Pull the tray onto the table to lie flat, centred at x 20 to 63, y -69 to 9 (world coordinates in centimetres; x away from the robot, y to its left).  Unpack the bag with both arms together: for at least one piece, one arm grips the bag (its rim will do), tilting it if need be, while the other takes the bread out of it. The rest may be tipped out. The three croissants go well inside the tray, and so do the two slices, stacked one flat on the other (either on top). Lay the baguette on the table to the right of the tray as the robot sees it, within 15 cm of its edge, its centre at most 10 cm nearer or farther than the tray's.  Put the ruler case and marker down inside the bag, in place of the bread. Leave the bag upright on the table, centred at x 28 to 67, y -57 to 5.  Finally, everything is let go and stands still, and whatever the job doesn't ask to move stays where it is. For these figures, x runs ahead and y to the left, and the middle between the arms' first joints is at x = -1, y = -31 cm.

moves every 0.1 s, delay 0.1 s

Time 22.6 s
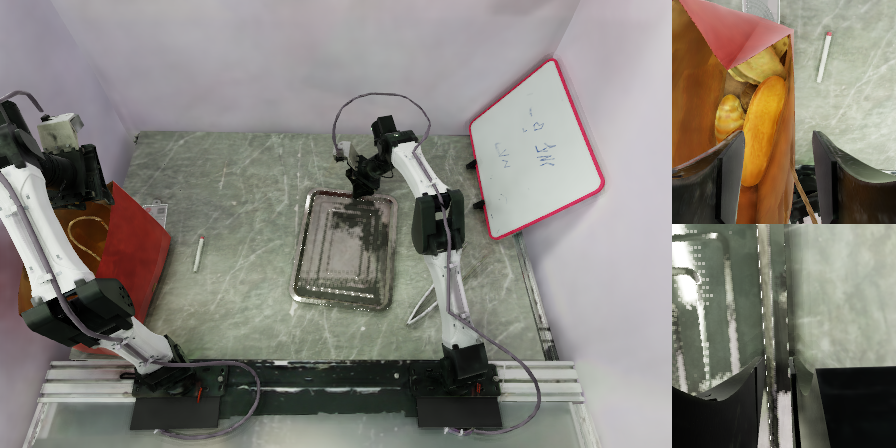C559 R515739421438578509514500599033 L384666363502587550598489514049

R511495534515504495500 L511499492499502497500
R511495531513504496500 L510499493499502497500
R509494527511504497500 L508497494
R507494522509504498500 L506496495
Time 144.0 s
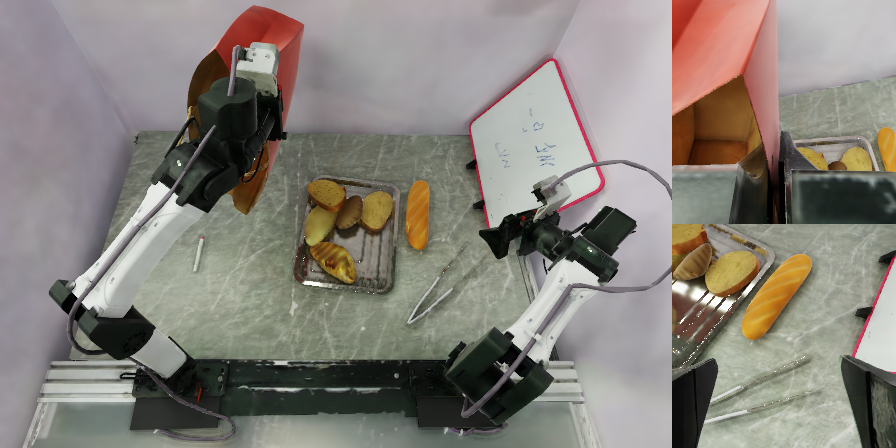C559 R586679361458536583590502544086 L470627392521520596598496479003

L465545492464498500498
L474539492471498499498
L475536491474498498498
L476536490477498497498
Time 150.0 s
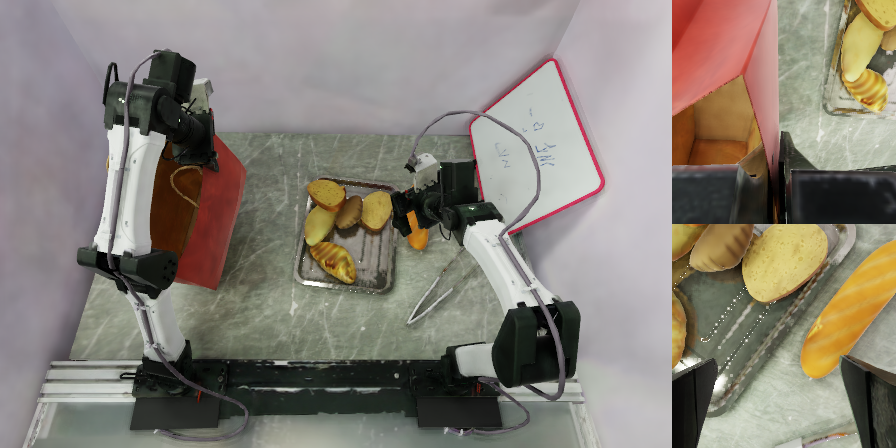C559 R542703382463570561586500551087 L438663383515587546599483501003

R471498537501506494500
R470498537501506494500
R469499536500506494500
R470501533499506494500
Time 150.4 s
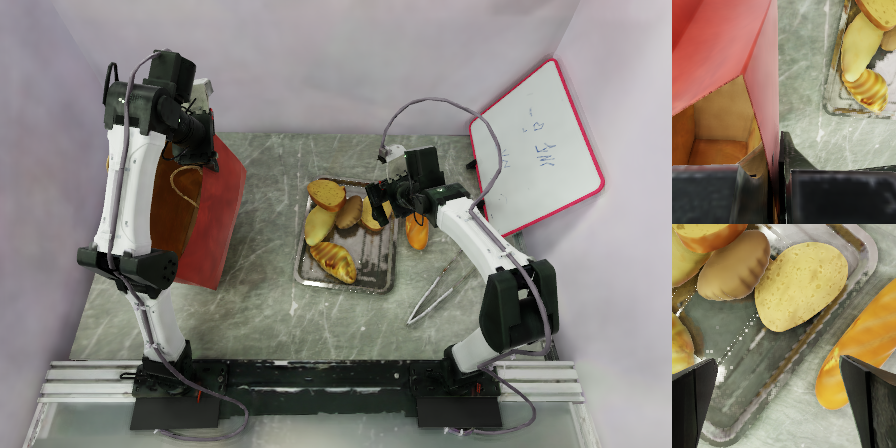C559 R530707390467575558586498552087 L438663383515587546599483501003

R469503531498505494500
R470505529497505493500
R470506527496505493500
R469507527496505493500
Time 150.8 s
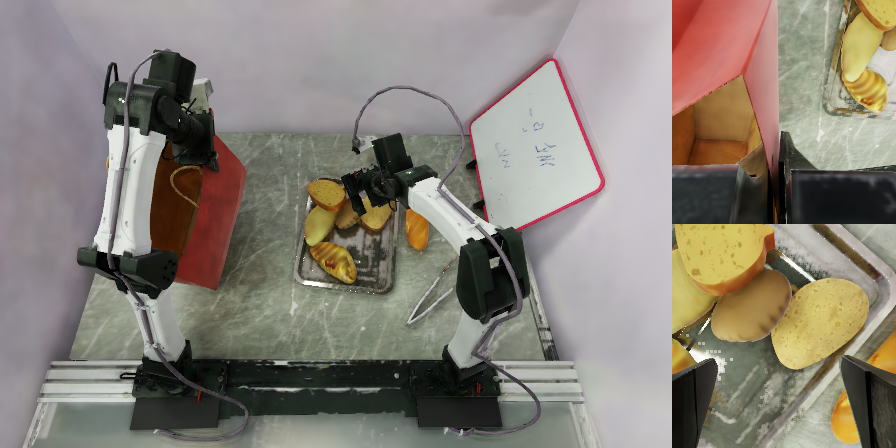C559 R517712399471580553585496552087 L438663383515587546599483501003

R470508525495505493500
R473507523496504493500
R483504517497504494500
R488503513497504494500
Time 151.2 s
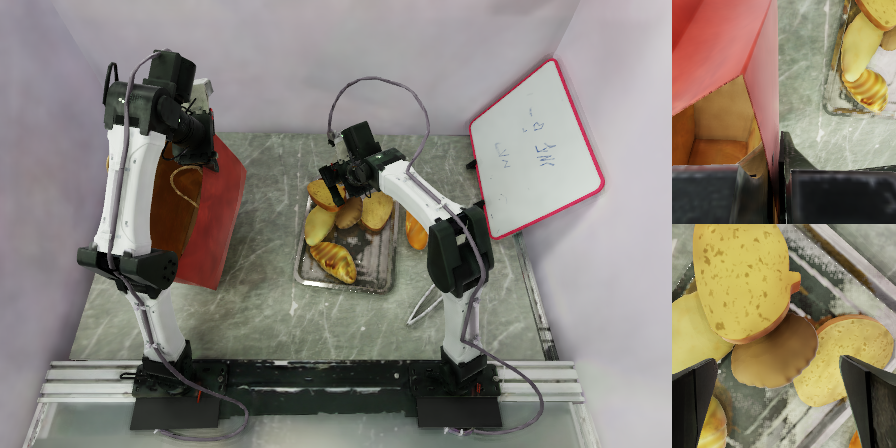C559 R508716406474584549585496552087 L438663383515587546599483501003

R490501511498504494500
R489499514499504495500
R489500511499503495500
R492501508499503495500
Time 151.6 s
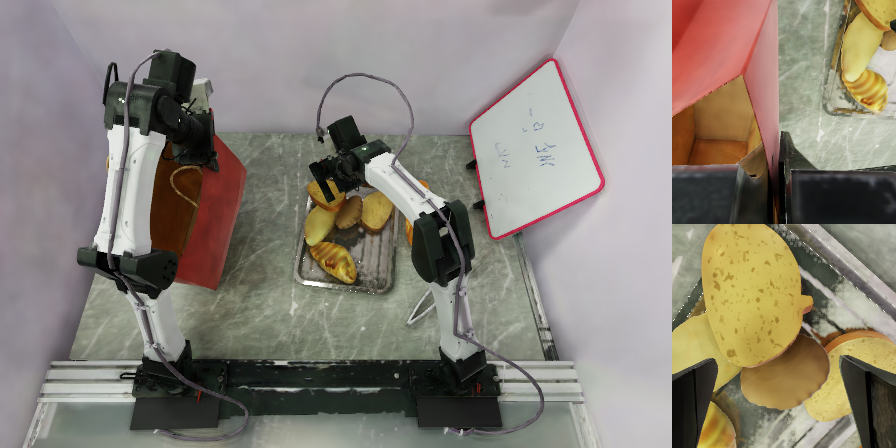C559 R503718409477586546585495552087 L438663383515587546599483501003

R495499507499503496500
R497498507500503496500
R497497508500503496500
R496498508501503496500
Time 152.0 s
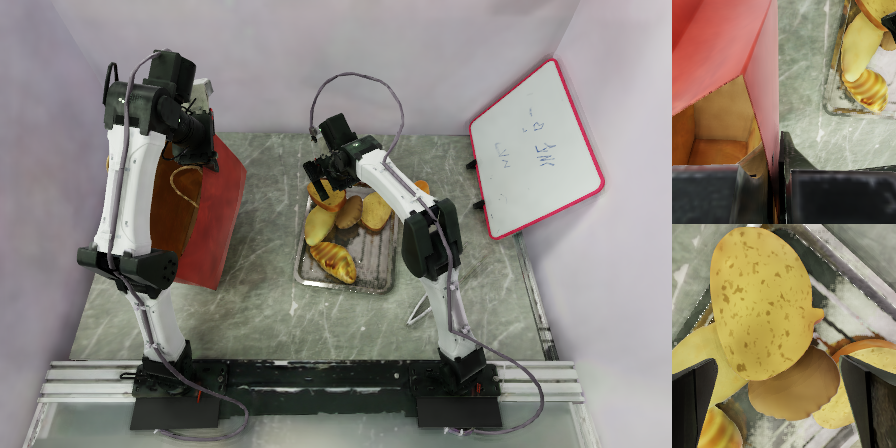C559 R501719410479587543585495552087 L438663383515587546599483501003

R496498507501503496500
R499498504501503496500
R501497504502503497500
R503495504502503497500
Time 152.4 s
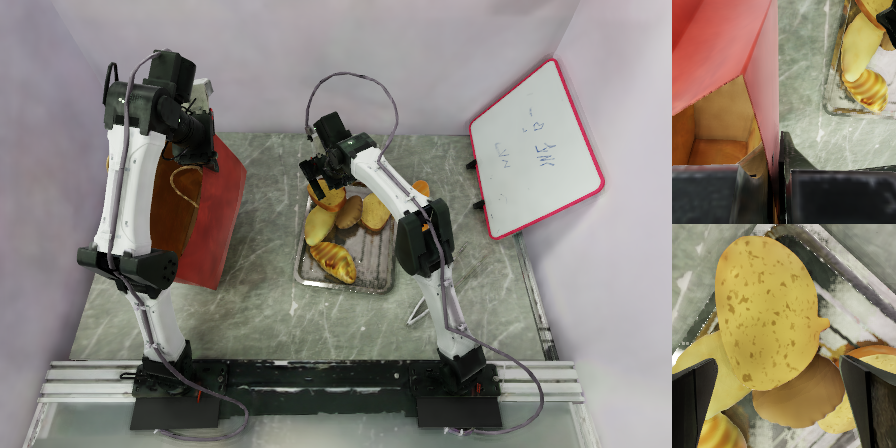C559 R499720411480588542585495552087 L438663383515587546599483501003

R503494505503503498500
R503494505503503498500
R502494506503503498500
R502494505503502498500
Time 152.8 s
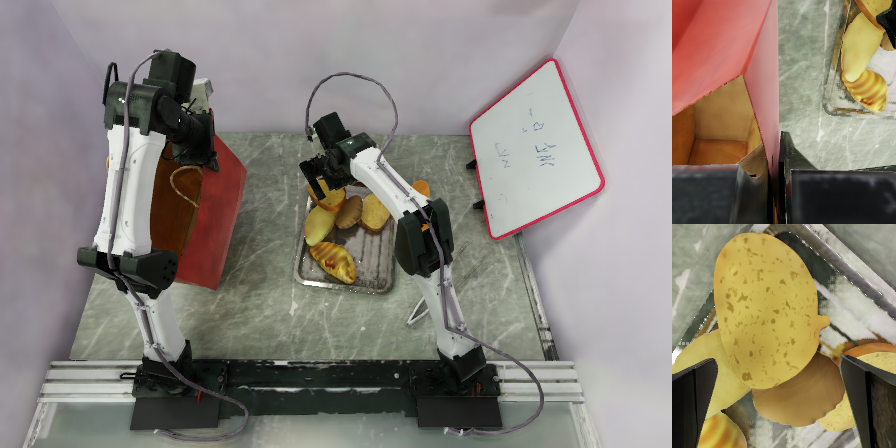C559 R500720411481588543586494551087 L438663383515587546599483501003

R501495504502501499500
hold
hold
hold
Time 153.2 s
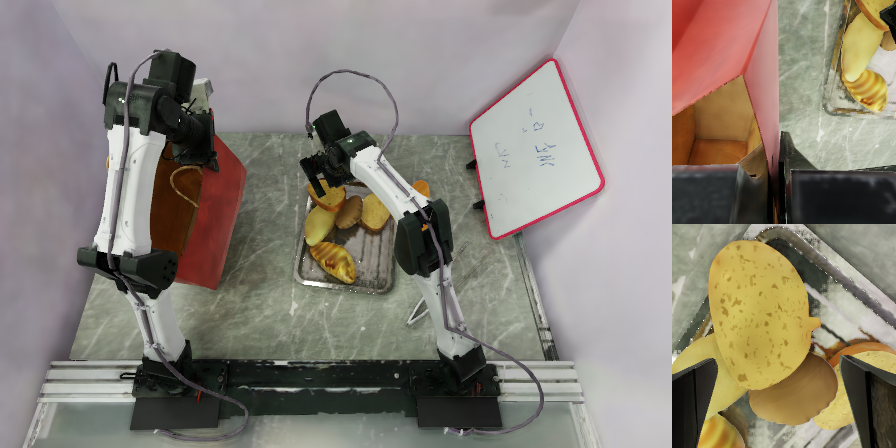C559 R500719412483588545586492550087 L438663383515587546599483501003

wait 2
R497508497497501501500
R495514494495502502500
R495519493494502502500
R496522491494502502500
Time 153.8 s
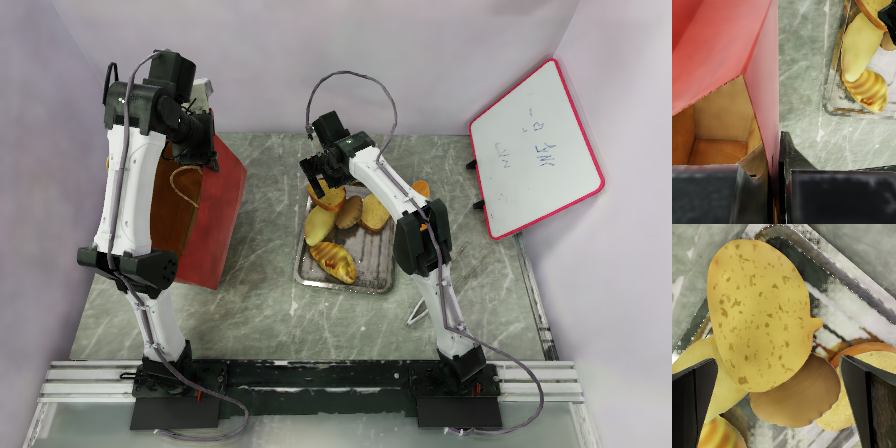C559 R500721411483589543587493548087 L438663383515587546599483501003

R497523490496501502500
R498525489496500502500
R498525489498499503500
R496515493501499504500
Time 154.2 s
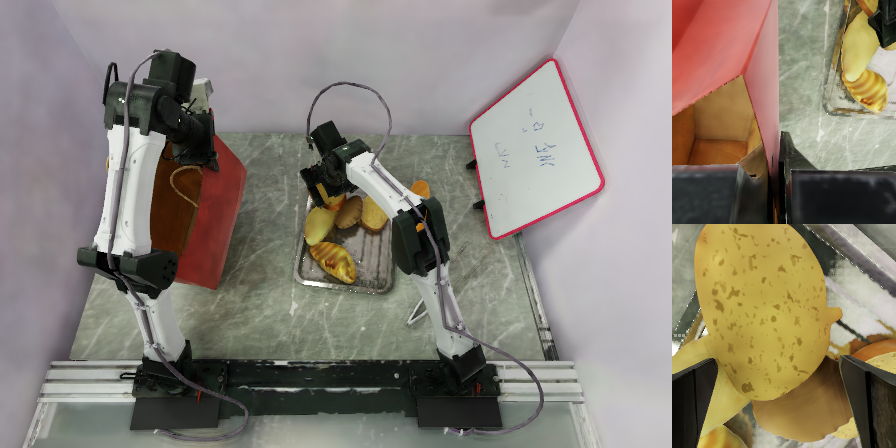C559 R501730408486591539588494547087 L438663383515587546599483501003

R495504496502499505500
R496502496501499504500
R496502495500499503500
R497502494
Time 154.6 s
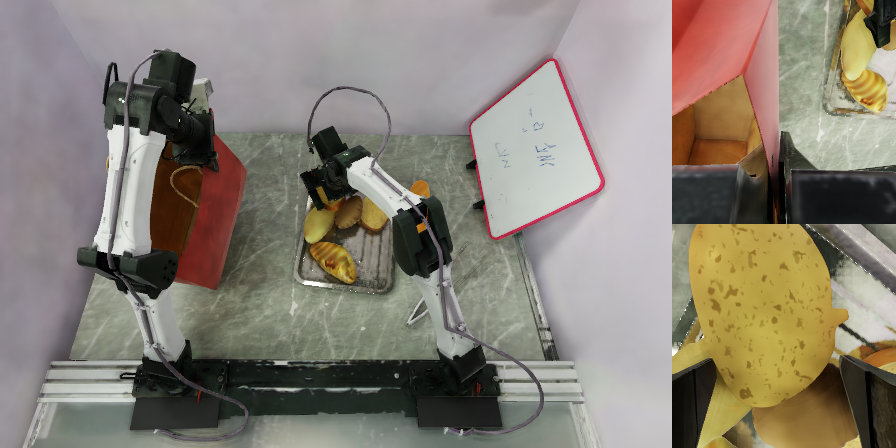C559 R500731409484590541588495547087 L438663383515587546599483501003

R498502493498498502495
R499502492498498501495
R500501492498498501490
R502501492498499500490
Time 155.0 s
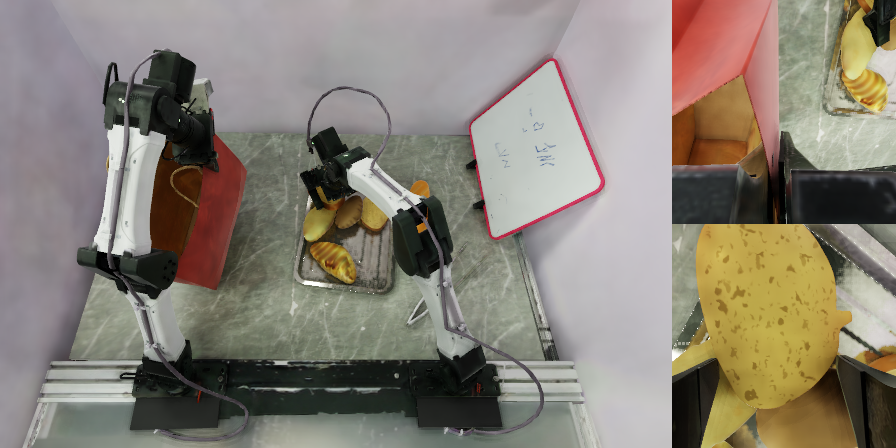C559 R499731409482589542588496547080 L438663383515587546599483501003

R502501493498499499490
R502501496498500499490
R502501497498500499490
R502501497499500499490
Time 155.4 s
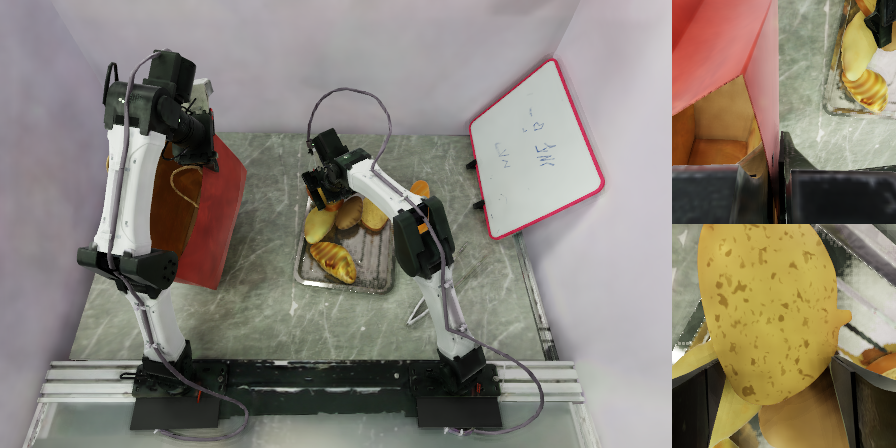C559 R499731408481589541588497548071 L438663383515587546599483501003

R503501498499500499490
R503501498499500499495
R502500498499500499495
R502500498499500499495
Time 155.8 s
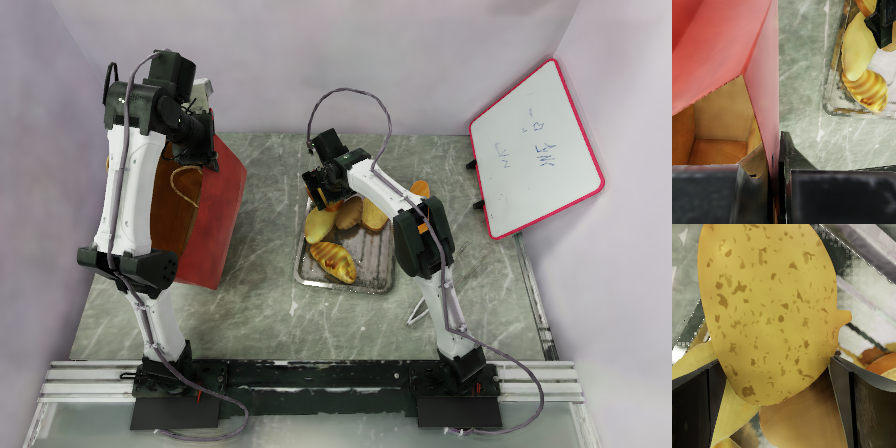C559 R499731408481589541588497548071 L438663383515587546599483501003

R502500499499500499505
R502492499
R502483500
R501474501
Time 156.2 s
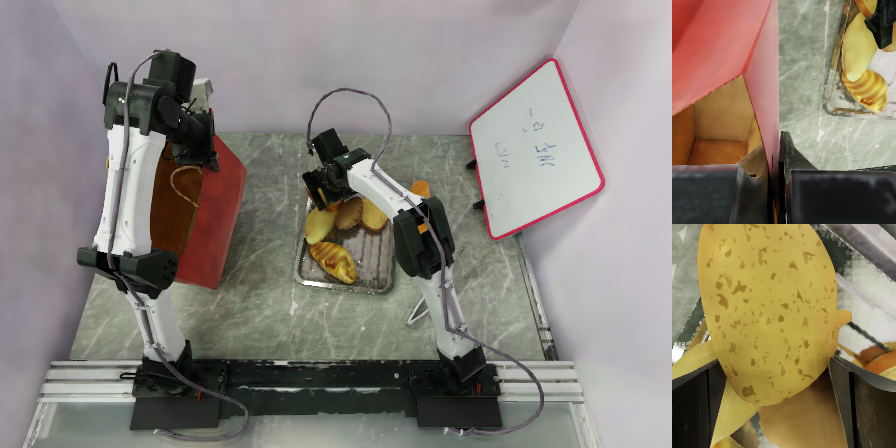C559 R500731406482591538588497548071 L438663383515587546599483501003

R499467504
R496462509504500502500
R494461512506500503500
R493472513506500503500
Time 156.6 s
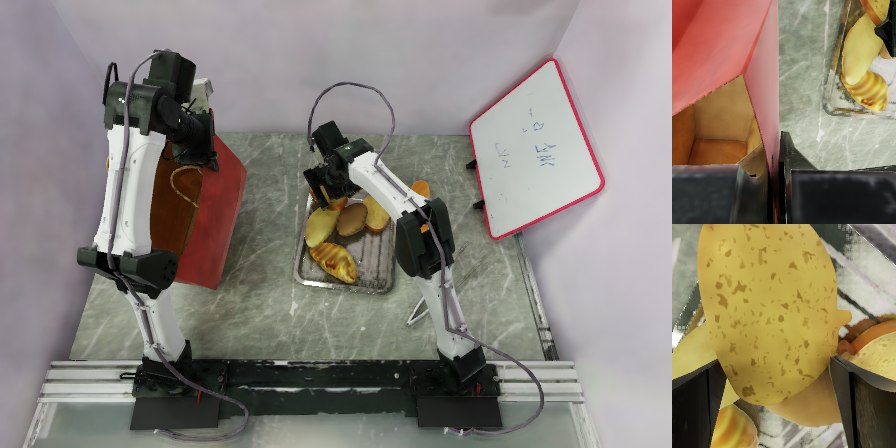C559 R501721404484592536588497548071 L438663383515587546599483501003

R494483512505500503500
R494491512505500503500
R493494514505500503500
R491493516506500503500
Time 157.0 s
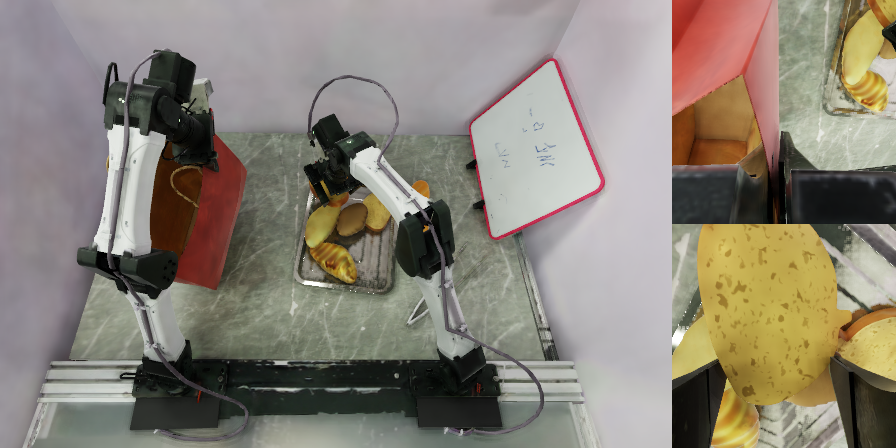C559 R501719403485593535588497548071 L438663383515587546599483501003

R491493517506500504500
R491494516506500504500
R494498511504500502500
R495500509503500502500
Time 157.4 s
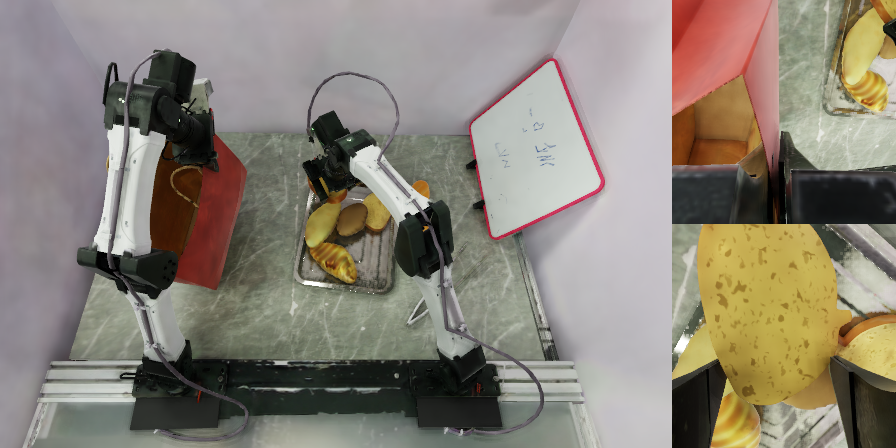C559 R500717406483591538588497548071 L438663383515587546599483501003

R496501507
R498499505
R499498502
hold
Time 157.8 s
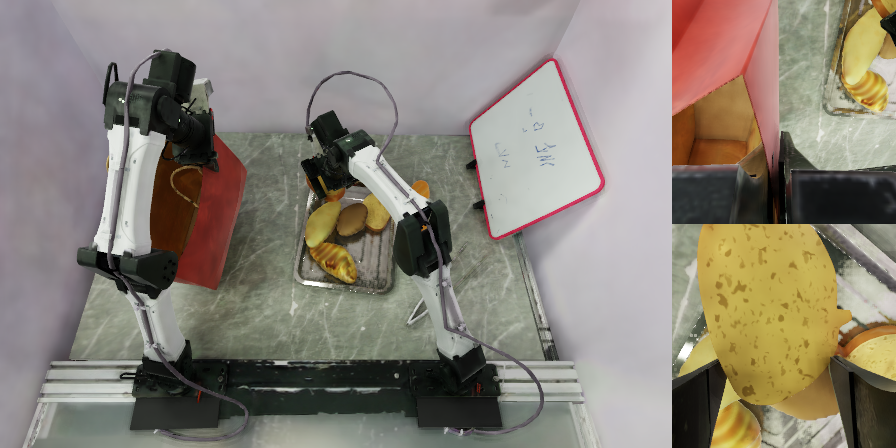C559 R499718407482590539588497548071 L438663383515587546599483501003

hold
hold
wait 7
R515500495503503500500
R530499492505507500500
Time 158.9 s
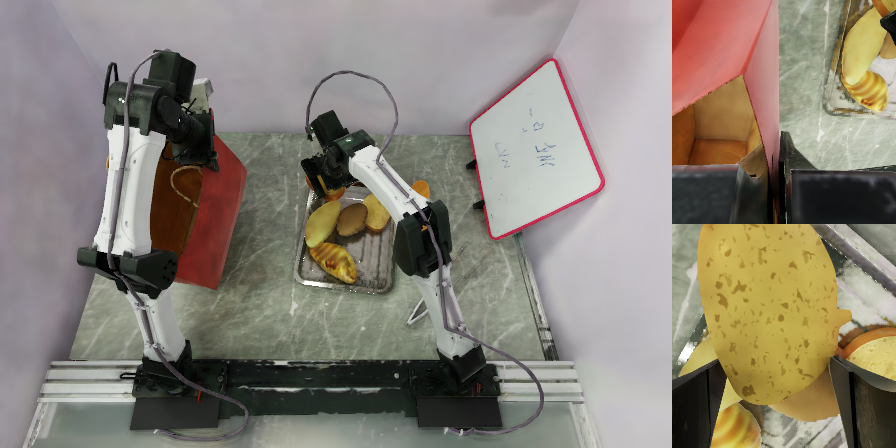C559 R499719408481590540588497548071 L438663383515587546599483501003

R529498492505507500500
R534482500511509502500
R537475509516512503500
R534481505513511502500
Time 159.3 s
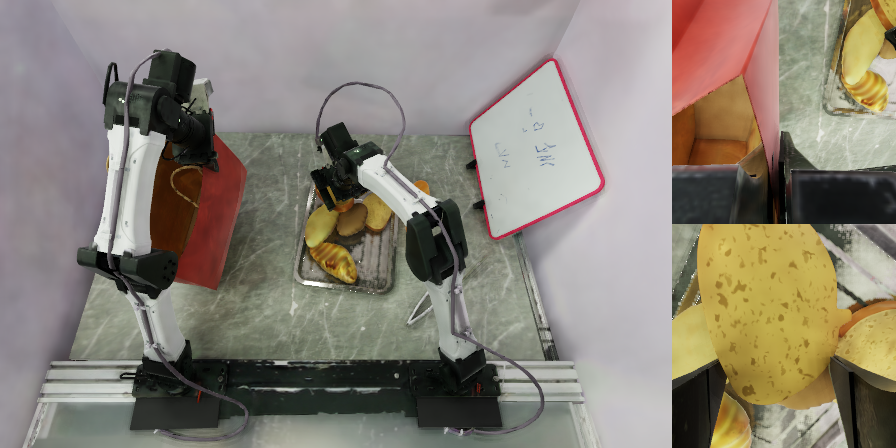C559 R510721401485590542590495544071 L438663383515587546599483501003

R538483504513512501500
R539486505513513502500
R534491502510511501500
R539489501511513501500
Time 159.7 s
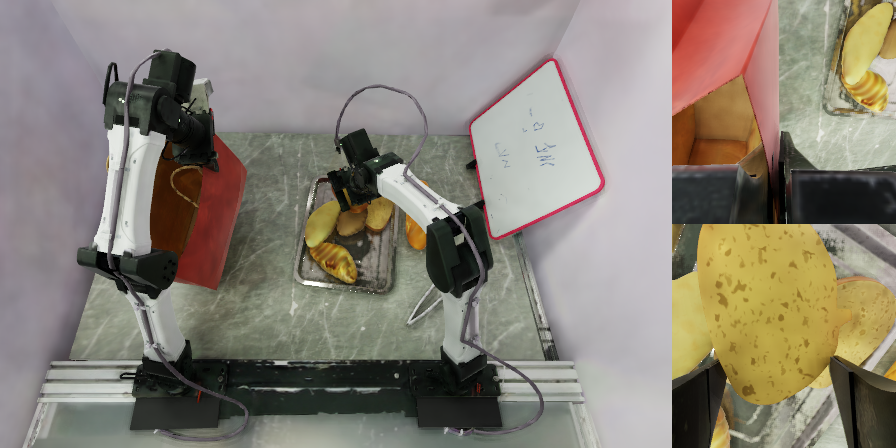C559 R519721399488587548593493537071 L438663383515587546599483501003

R541486503513514501500
R534490500511512501500
R538491500511512501500
R539493502512513501500
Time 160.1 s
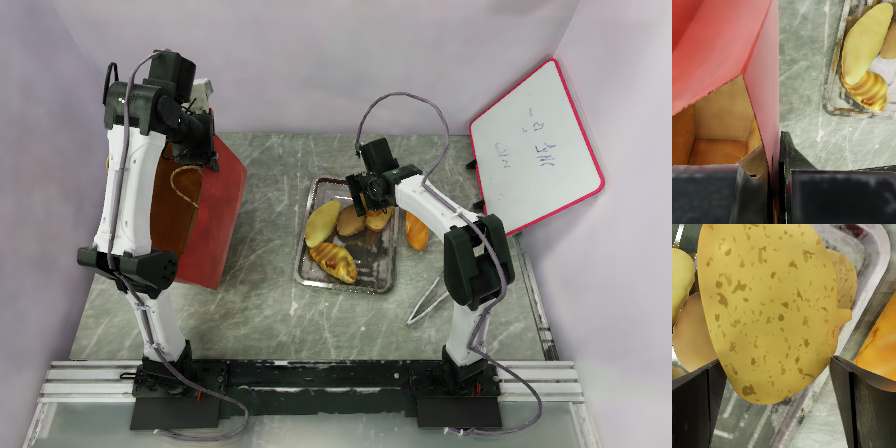C559 R528719398492583555595491529071 L438663383515587546599483501003

R533507500510511501500
R525515502508509500500
R512518507507507501500
R506519507506505501500
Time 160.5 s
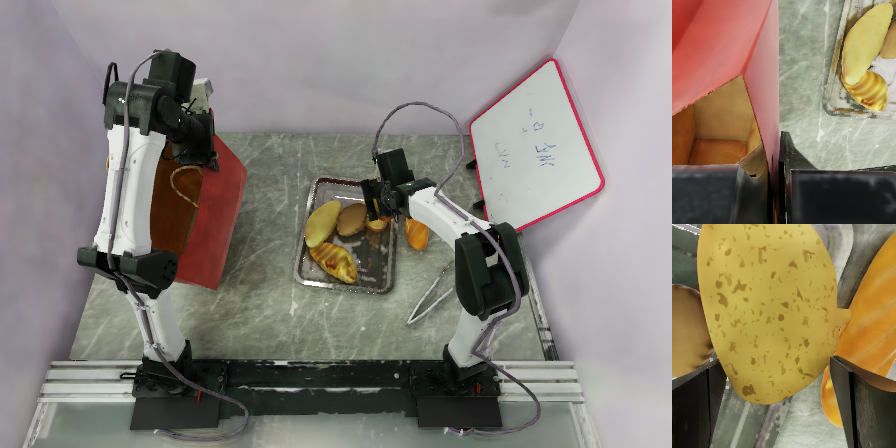C559 R535724396495581559597489523071 L438663383515587546599483501003

R505518506505505501500
R503517504503505500500
R501517502502505499500
R500517500501505499500
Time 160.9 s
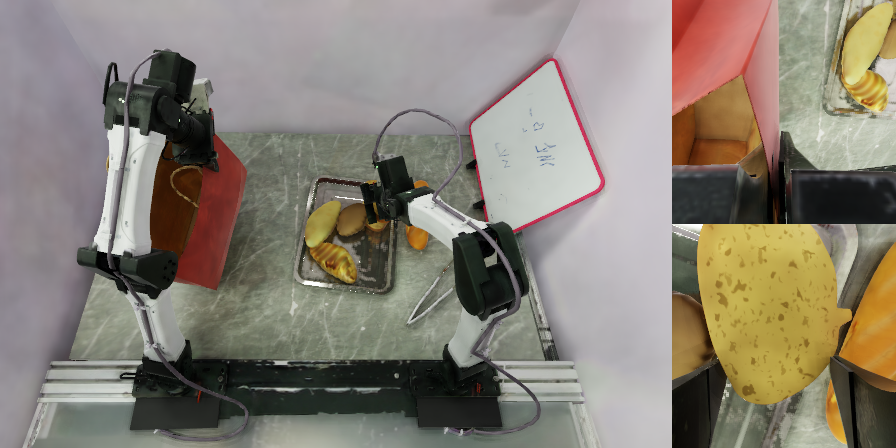C559 R535727398494578562597490521071 L438663383515587546599483501003

R500518498500504499500
R500519497500504499500
R500517497500504499500
R501515497500504499500
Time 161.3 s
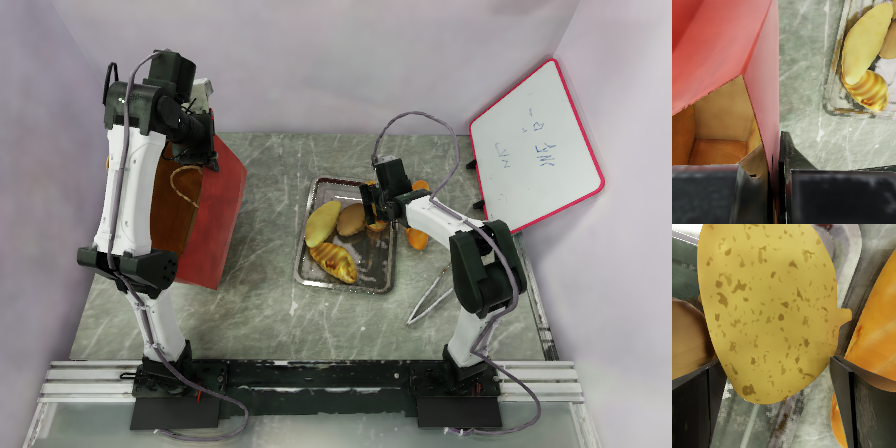C559 R534729398494578563597490521071 L438663383515587546599483501003

R503513497499504499500
R504511498499504499500
R505511498499504498500
R505511498499504498500
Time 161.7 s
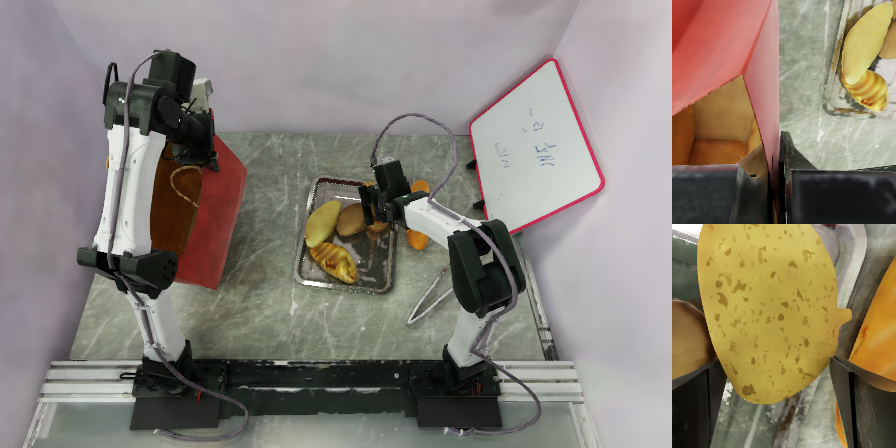C559 R534729398495577563597490520071 L438663383515587546599483501003

R506511498499504498500
R506510497499503499500
R505507497
R503503499500501500514
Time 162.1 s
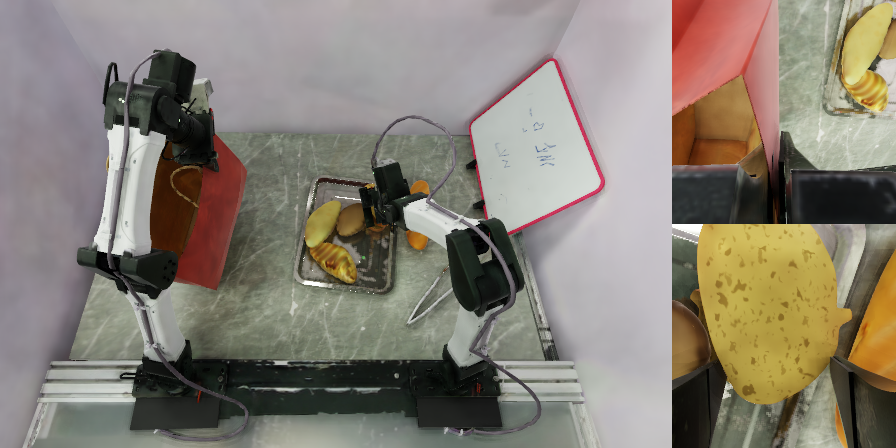C559 R535732397497578562598489519071 L438663383515587546599483501003

R503502501500501500514
R503501500500501500512
R503502500
R502502499
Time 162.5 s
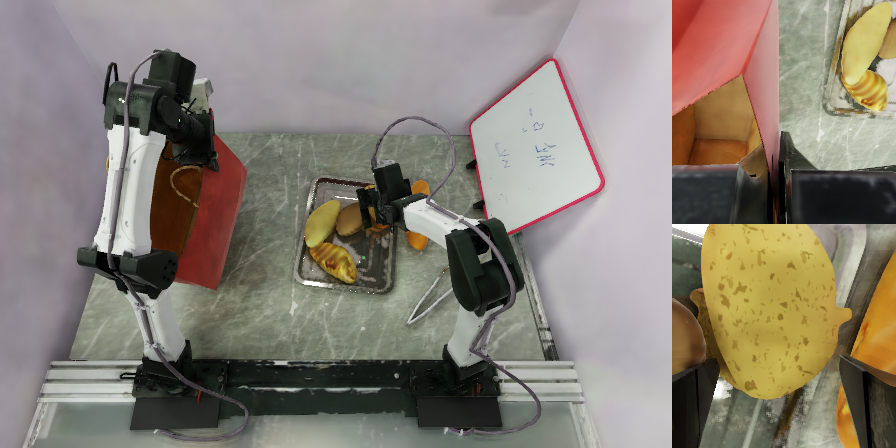C559 R535732397497578563598489519084 L438663383515587546599483501003

R501502499
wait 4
R502490493
R504479486
R507467478
R509455473502500500500
R518450473505498502500
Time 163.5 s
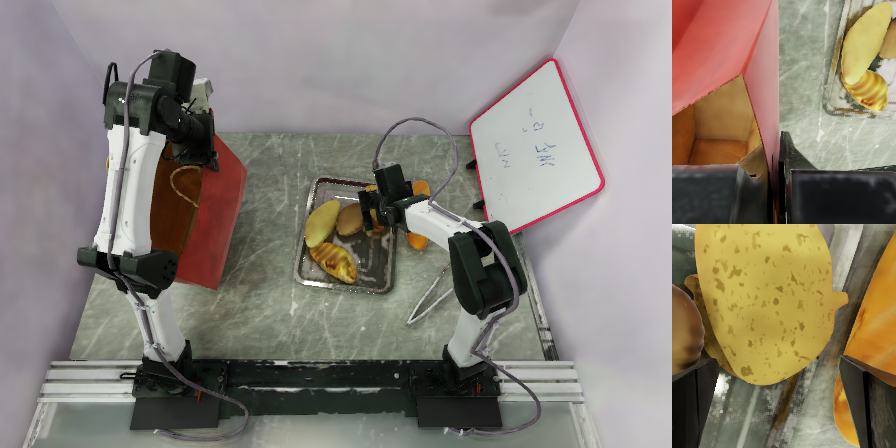C559 R536728394497578562598489518084 L438663383515587546599483501003

R526455473507496503500
R533464473507494504500
R526475480504494503500
R522475482505492504500
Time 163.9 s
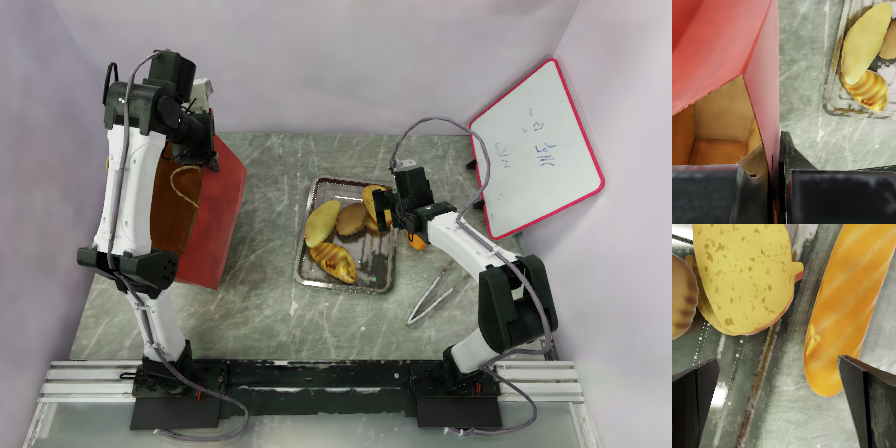C559 R545716387495573568598491516084 L438663383515587546599483501003

R519473482506489504500
R524472477507488505500
R520472482507490504500
R518470482508488505500 L510500499
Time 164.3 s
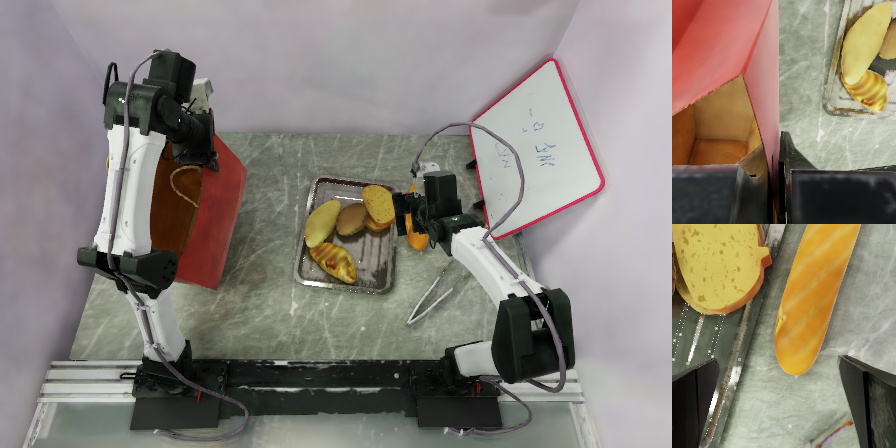C559 R555709382491568573598493518084 L438663383515587546599483501003

R516473480507487505500 L520500498502501499498
R522475475507486505500 L528500498
R517478479506488504500 L527500498503502499498
R513476479507486504500 L528496497504501499498
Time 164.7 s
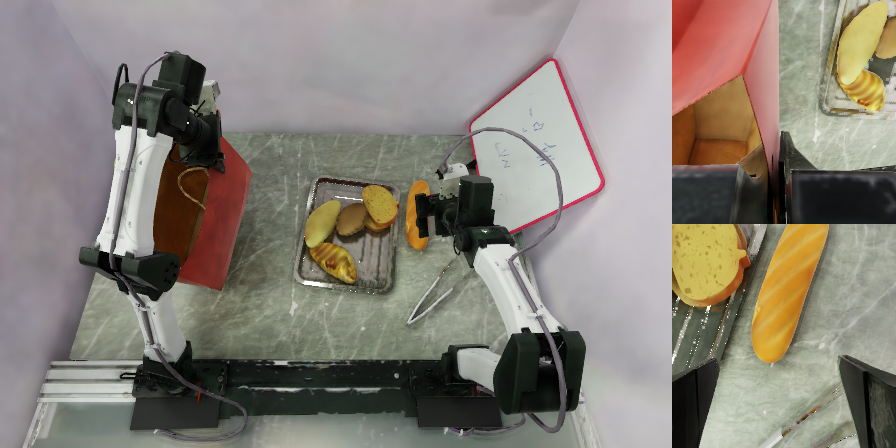C559 R564701377485560578597495522084 L445664383516587546598482499003

R512477478507485505500 L526496498504500499498
R518475474507485506500 L530495497505500499498
R512477478507486505500 L525496497504500499498
R507475478508484505500 L525496498504500499498
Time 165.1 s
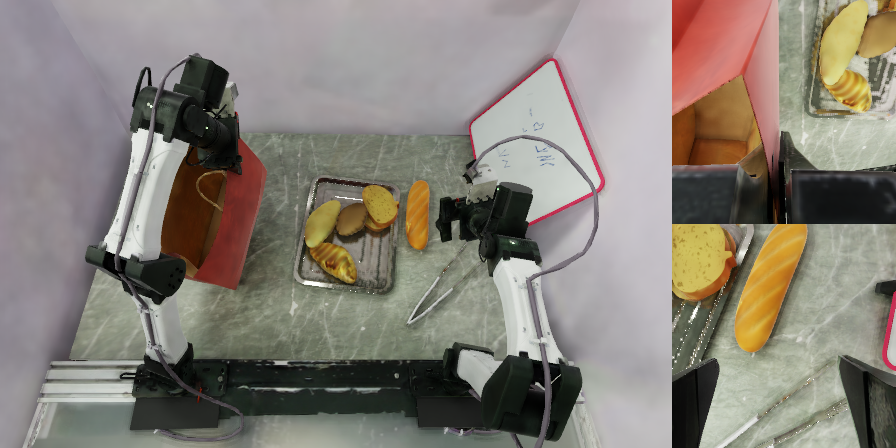C559 R574695372481555581597498525084 L453664382517586549598482497003

R506473478509483505500 L525496498504499499498
R512466476510483506500 L530496497505500500498
R509465481511485505500 L526497498504500500498
R506459482513483504500 L524499500
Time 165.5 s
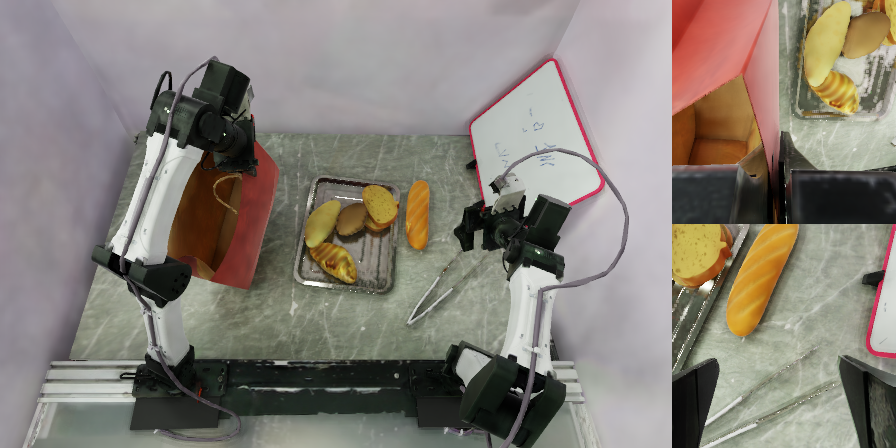C559 R583692367476551583596501527084 L461663380518584550598482495003

R504460481513482505500 L521502502502499500498
R510458478513482506500 L524504503501499500498
R506465482511485506500 L522506503
R492474488509485505500 L516514503496500500498
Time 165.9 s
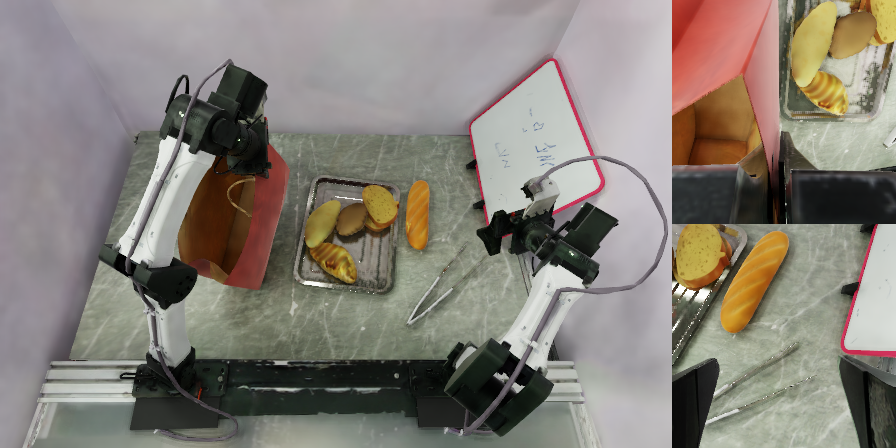C559 R592684362469543585594501534084 L467664380519584551598481495003

R480482492507486504500 L508521502492500501498
R479483495507489504500 L504526501489499502498
R484482498506491503500 L503532500486500503498
R486482499506493503500 L502535497484500503498
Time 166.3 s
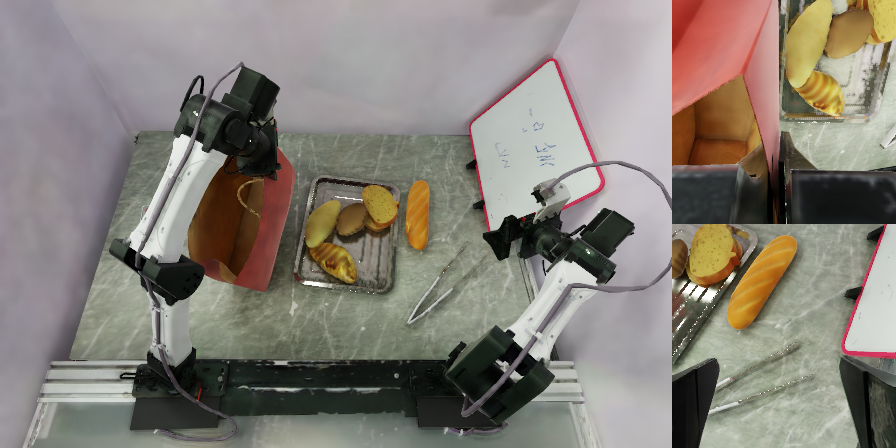C559 R590683361464541584592502538084 L469668381517587547598483497003

R487483499506493503500 L501533495483500502498
R489485499505494502500 L499530494483500502498
R491489499504496502500 L498531493483500502498
R493493499503497502500 L499523494487500501498
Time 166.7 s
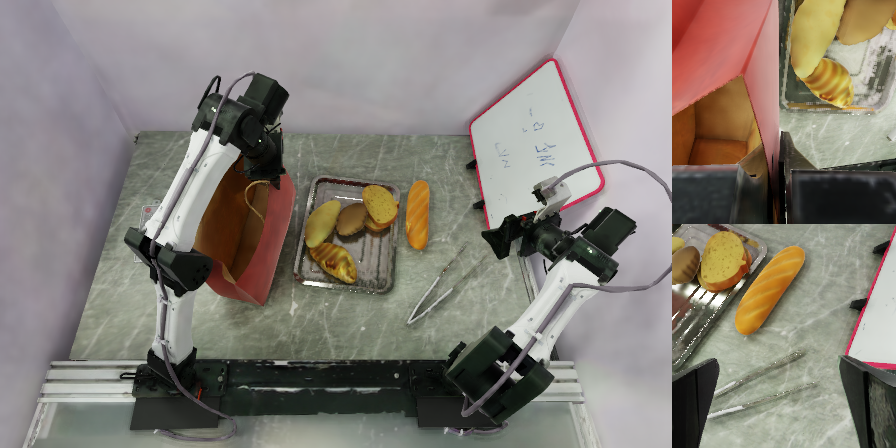C559 R588680361460538583590502543084 L469677381515592535599485499003

R496497500 L499515493490500501498
R499498500 L498508492493500500498
R500500500 L498507492494500501498
L498507493494500501523
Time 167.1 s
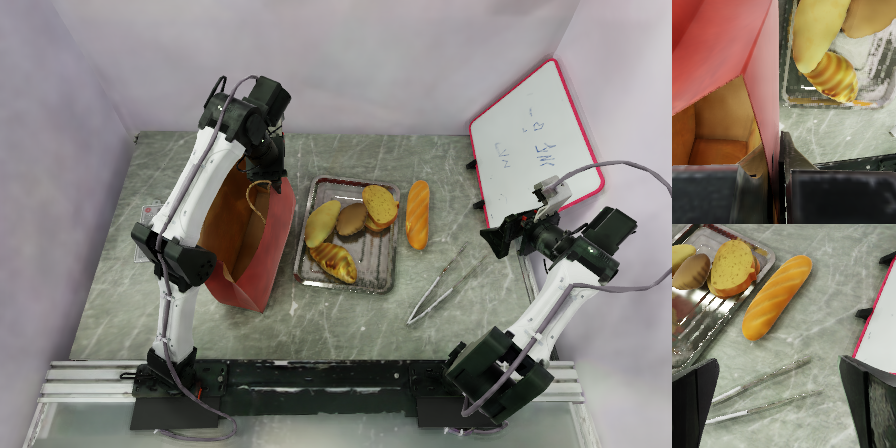C559 R587679361458535583590503544084 L469679381515594532599484500003

L498507494494500501523
L498507495495500501520
L499506496496500501500
L499504498
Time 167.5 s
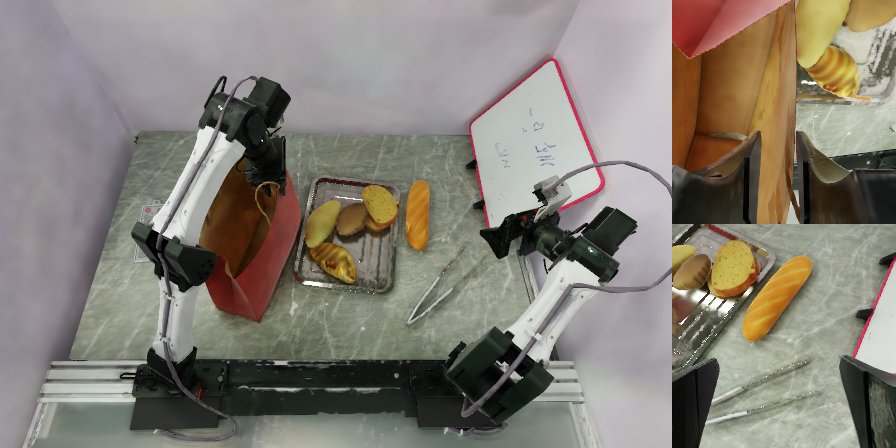C559 R586679361458535583590502544084 L469680380515595529599485500024

L499502498
L499501498
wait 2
L498498511506498502500
L497496523513495504500
L496486528519494504500
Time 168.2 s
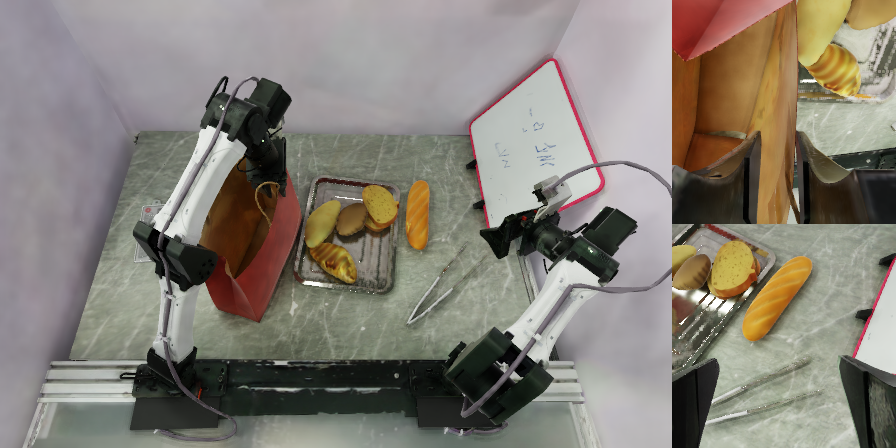C559 R586679361458535583590502544084 L468681381512595530599487501024

L497478530524494504500
L498472526523495502500
L500465518522497500500
L502462512520498499500
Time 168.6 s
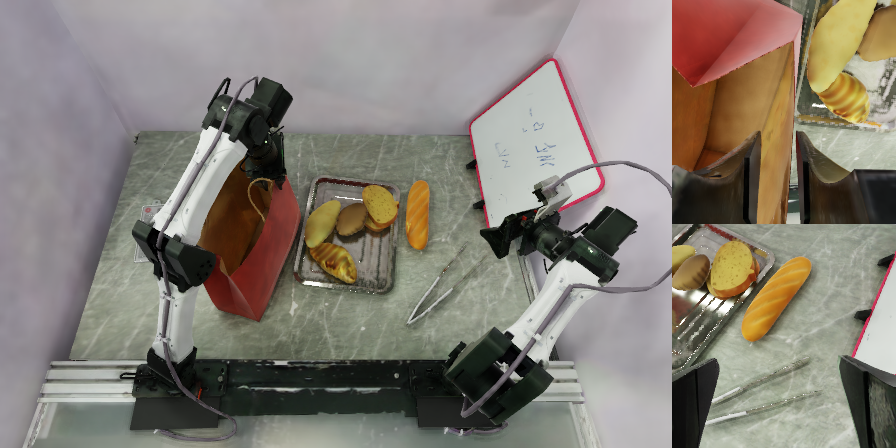C559 R587679361458535584590502544084 L466680386506592540600491505024

L504463508518499498500
L504464507518499497500
L504463507517499497500
L504463506517499497500
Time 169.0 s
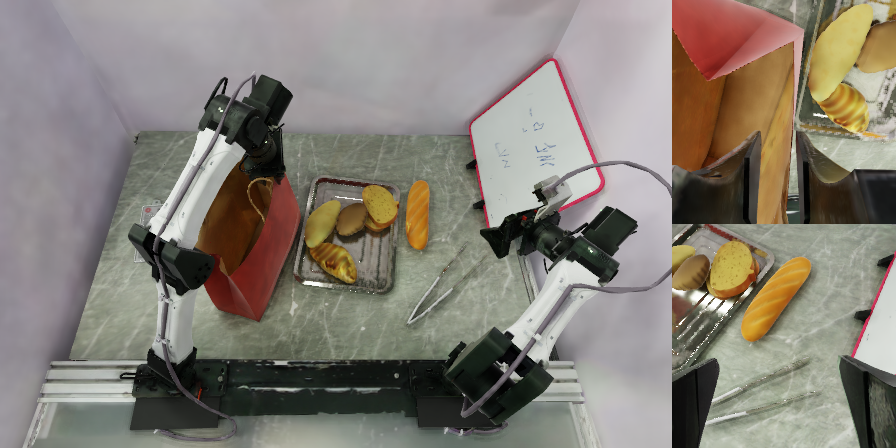C559 R587679361458535584590502544084 L466676386505588547600492505024

L504466506516499497500
L504469505515500497500
L504469505514500497500
L504472505513500497500
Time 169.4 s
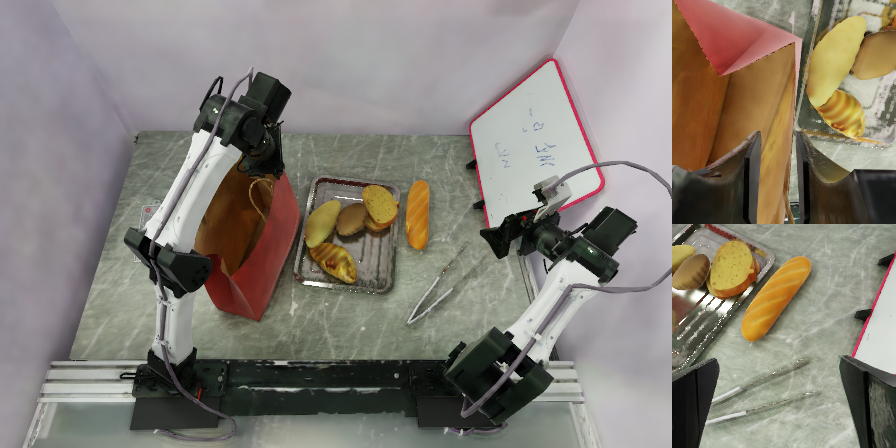C559 R587679361458535584590502544084 L465672387505586551600491505024

L505476505511500497500
L505478505511500497500
L506478505511500497500
L506479505510500497500
L506479505510500497500
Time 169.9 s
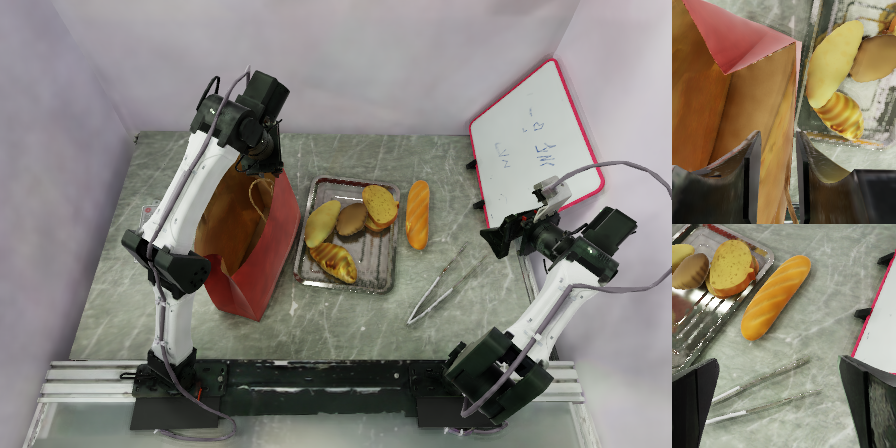C559 R587679361458536584590502544084 L465672387505585552600492505024

L505480504510500497500
L503482504508500497500
L501488503506500498500
L500498503
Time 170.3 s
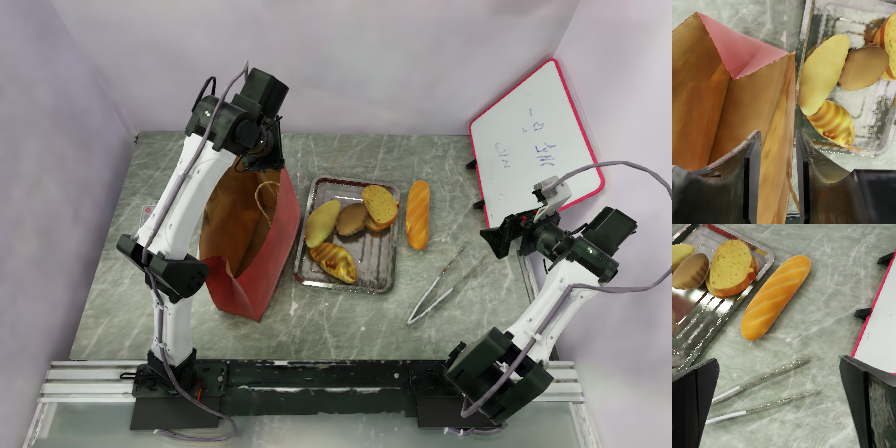C559 R587679361458536584590502544084 L466665387507580559599488504024

L501506503
L501510502497500502500
L501510500496500502500
L500510500496500502500
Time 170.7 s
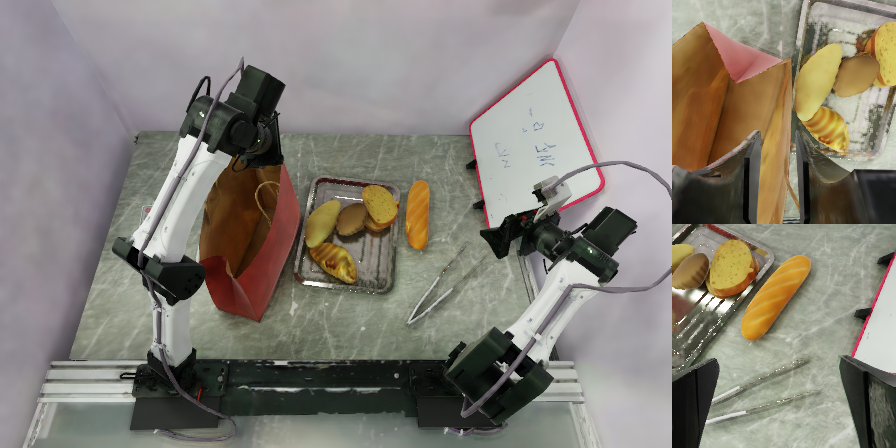C559 R587679361458536584590502544084 L467664388508579561599487504024

L501510500496500502500
L500507499497501501500
L499502498
L499498498
